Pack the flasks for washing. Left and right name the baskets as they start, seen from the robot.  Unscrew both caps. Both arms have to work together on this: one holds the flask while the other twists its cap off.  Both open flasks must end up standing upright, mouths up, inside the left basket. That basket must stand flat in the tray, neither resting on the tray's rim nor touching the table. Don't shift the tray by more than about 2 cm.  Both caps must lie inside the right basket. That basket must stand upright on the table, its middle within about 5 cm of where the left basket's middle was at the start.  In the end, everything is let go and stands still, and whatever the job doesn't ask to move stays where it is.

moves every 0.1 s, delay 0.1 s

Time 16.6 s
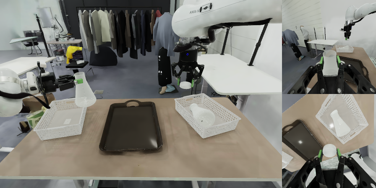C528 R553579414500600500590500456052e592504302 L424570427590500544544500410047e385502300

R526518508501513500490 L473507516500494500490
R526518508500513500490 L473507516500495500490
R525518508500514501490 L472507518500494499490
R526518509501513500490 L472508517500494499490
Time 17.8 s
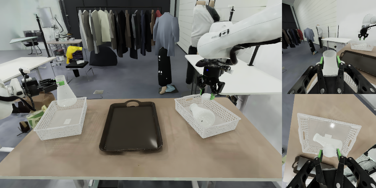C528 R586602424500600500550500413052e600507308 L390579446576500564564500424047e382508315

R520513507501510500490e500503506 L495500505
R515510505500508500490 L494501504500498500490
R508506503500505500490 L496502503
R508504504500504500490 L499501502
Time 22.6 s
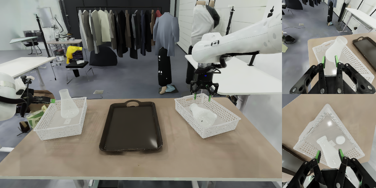C528 R583613437498599488595498470066e604522330 L371607435534561572594478474036e385503302

R489500508497480502500 L491505492483489505500
R488499508497481501500 L491506492483489505500
R490499507497484501500 L490507492483489505500
R492499505498488501500 L490506492484490505500
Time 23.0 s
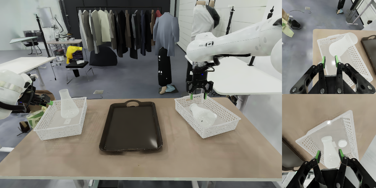C528 R578614440501599484600499497066e603527335 L367609432520578559598480494036e386503301

R497499503499493501500 L494503495490494503500
L494503495492495503500
L495504495491494502500
R499500500 L493504494488493504500
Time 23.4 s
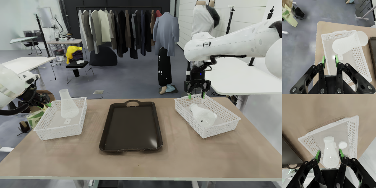C528 R577613440501599483600499503066e602529337 L365611431512586550598483505036e386503301

L495501497493496502500
L494501497494496502500
L495504496492494503500
L494504496491495504500
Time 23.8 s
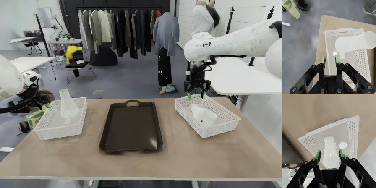C528 R577613440501599483600500503066e602529337 L364612429506591541598487515036e385503302

L496500500496498502500
L498500499
hold
hold
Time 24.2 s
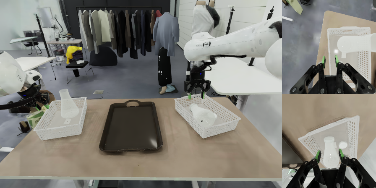C528 R577613440501599483600500504066e602530337 L362613428503593535598490519036e386503304

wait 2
R500515498500499500500 L500513499
R500529495 L501526499500499500500
R500529495 L501526501
R501527495 L502521503
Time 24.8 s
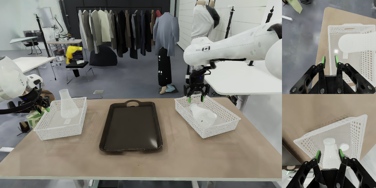C528 R577623439501598483600500505066e603530337 L363621428502593535598490519036e386504307

R501527495500500500500 L502517502
R500526495 L500517501
R501515498 L500510501500500501464
R501503500 L500501501500500500464
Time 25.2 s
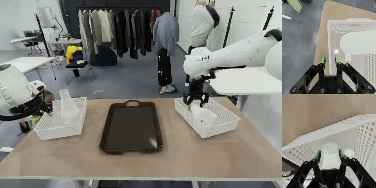C528 R577631437501598482600500505066e604531338 L363627428502593536598490519033e387506311

R500502499500500500460 L500499500500500500467
R500504498500500500460 L500501500499500500475
R500502500500500500460 L500500500500500500484
R501500500500500500460 L500500500500500500492
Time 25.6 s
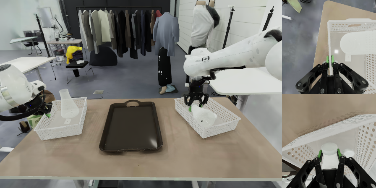C528 R577632437501598482600500505047e604531338 L363626428503593536598490519007e387506311

R501491500500500500460 L502493500500500500493
R501481500500500500460 L504485500500500500493
R499466499503498502460 L515473499
R497459498505497505490 L524467498499501500493
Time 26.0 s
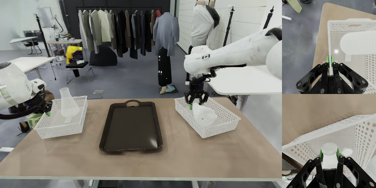C528 R577625438500599484600501507047e605528335 L366621428503593536598490519007e387505308

R494464495508494509490 L531474497499502500493
R492472495511491512490 L531484496
R488478494513491513490 L531493497500501501493
R488477493512491512490e498473466 L532494497
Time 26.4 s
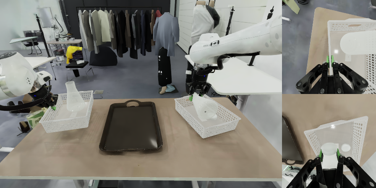C528 R574611437486599498597514519047e606519325 L379614427504594535598490516007e387502301

R485476493512491512490e495476468 L532495498501501500493
R485477494513491513490 L531497497500502500493
R487478493513491513490 L532498497
R488478493512491513490 L532498498500501500493
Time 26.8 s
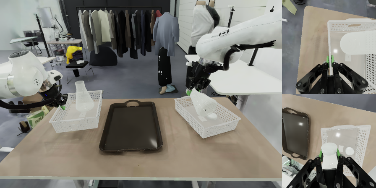C528 R568602436470595510591524534047e605511314 L391613426504594535598490514007e389502299

R485476494512491513490 L532498498
R485476494513491513490 L531499498500501500493
R485478493513491512490 L531498498501501501493
R483479492512491512490 L532498498501501501493
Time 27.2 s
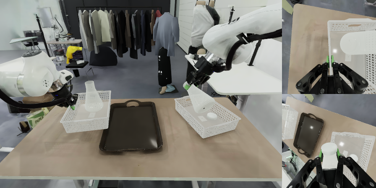C528 R560591433449583522577533554047e602506305 L407612425505594535599490512007e391502298

R482482492512491513490 L532498498500501500493
R483484493513491513490 L532499498500502500493
R485489494513492513490 L531499499
R486490494512492512490 L533499499
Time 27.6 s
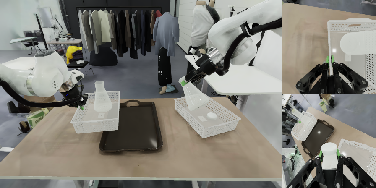C528 R552584431432568527562534571047e599504300 L420612423506594535599490509007e393502299

R487493494512491513490 L532499500500501500493
R488494494512491513490 L531499500
R487497495513491513490 L531500499500501500493
R486498495513491512490 L533499499501502501493
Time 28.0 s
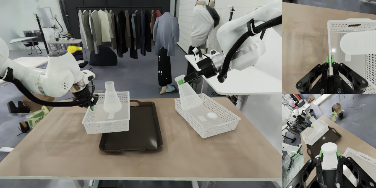C528 R546581428417549527545530584047e601504300 L434613422507594534599490508007e395503300

R486498496512491513490 L533500499
R487499496512492513490 L532501500500501500493
R488500496512492513490e517509515 L531503500
R488500495511492511490 L528503500500501500493
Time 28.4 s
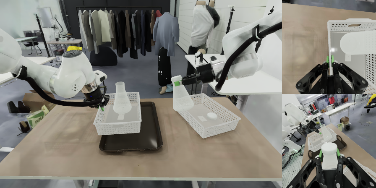C528 R540580426407531522530521593047e607506304 L446613421508594535599490505007e398503302

R492500497507495507490 L519502500
R494499500506496506490 L514502501
R494500499506496506490 L512502501
R493501498505496506490 L515502501500501501493
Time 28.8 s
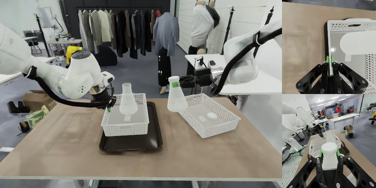C528 R536579424403516515517512598047e613510309 L455615420508594534599490504007e401504305

R495502499504497505490 L512501501
R497500499503498503490 L506500502
R496501500503498503490 L503499502
R495501499505497504490 L504500501
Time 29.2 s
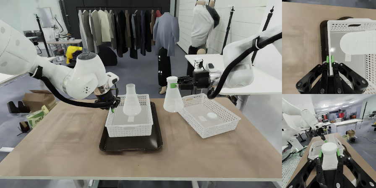C528 R534579424401510512513507599047e617513313 L458616420508594534599491503007e402505306

R494502498505496506490 L505500501
R496503498504496505490 L505500501
R497502499504497504490 L502499502
R497501500503498503490 L500498502
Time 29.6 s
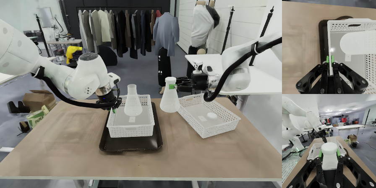C528 R532579423400501507507501600047e621516317 L460616420508594534599490503007e403505307

R498502500 L500499502
R500503501 L500499502
R501501501 L500499502
L500499502
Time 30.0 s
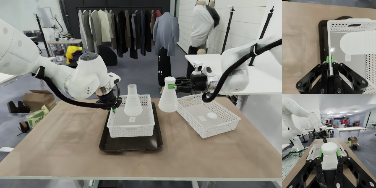C528 R531579423400499506506499600047e622518318 L460616420508594534599490503007e403505307

R501502500 L500498502
R501502500 L499499501
R501502500
R501502500
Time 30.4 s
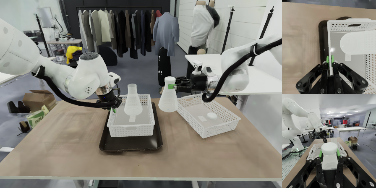C528 R531579423400499506506500600047e621518318 L460616420508594534600491503007e403505307

hold
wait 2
R487495494 L499509501501501499493
R474490489 L498519503501501498493
R470489488 L497523503
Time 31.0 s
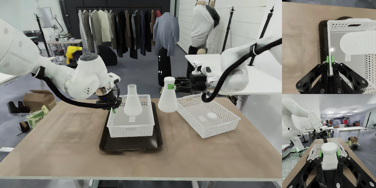C528 R526577421400499505505500600047e620517317 L459619421509593535599490503007e403506308

R471495490 L499516503
R472498489 L501507501
R471500488 L501505500
R469500488 L501505500500501499525
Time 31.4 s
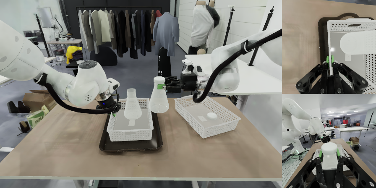C528 R514576415400500505505500600047e614513315 L459624421509593535599489502007e404507311

R469500489 L501502501501500499525
R470502489 L500501500500500500524
R471503489 L499491495499501501516
R471503488 L498480492499502501508
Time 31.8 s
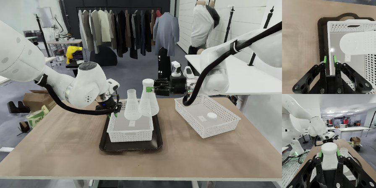C528 R501576411400500505505500600047e610512315 L459624421510593535599489502031e403507310

R471504488 L498475490499503500500
R474505491 L497474490498507501534
R479504493e492500502 L498473493498510502534
R482505494e493501503 L499469495498510502531
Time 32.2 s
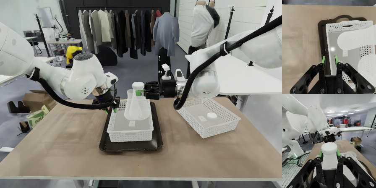C528 R491578406400500505505500600047e607512316 L458613419511593534599490495038e401504304

R485505495 L500468495497512503523
R489503497 L500470497496514503515
R492502498500501500490 L501472499497512503507
R495502499 L501470499497512503500
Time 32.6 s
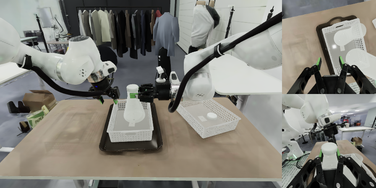C528 R485579404400500506506500600047e605512317 L458598418513595529597495475066e398502299

R498501500 L501470498497514503500
L501470499497512502500
L500470498497512502500
L502470497497514503500
